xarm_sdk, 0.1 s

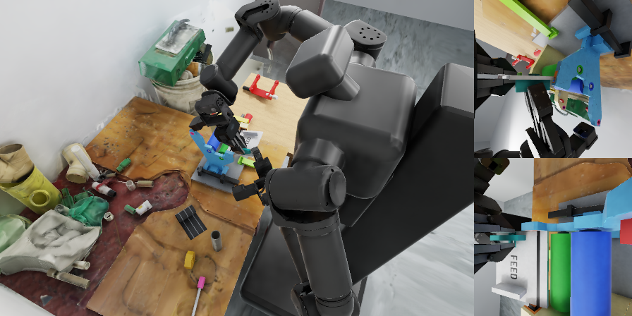R 267 -37 186, -53 -4 -85, 9 -100 0, 17. L 216 -54 176, 65 -74 -19, 30 2 95, 6. Camera -1 540 1028, 25 -52 -82, -90 -44 0
right.set_servo_cartesian([266.5, -37.1, 186.3, -179.7, 32.2, 5.3])
right.set_gripper_position(137)
left.set_servo_cartesian([216.1, -53.7, 175.7, 101.2, 13.9, 44.2])
left.set_gripper_position(49)

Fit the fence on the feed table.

right.set_servo_cartesian([272.5, -39.3, 197.7, -180.6, 31.6, 3.9])
right.set_gripper_position(191)
left.set_servo_cartesian([216.1, -53.7, 175.7, 101.1, 13.9, 44.2])
left.set_gripper_position(0)
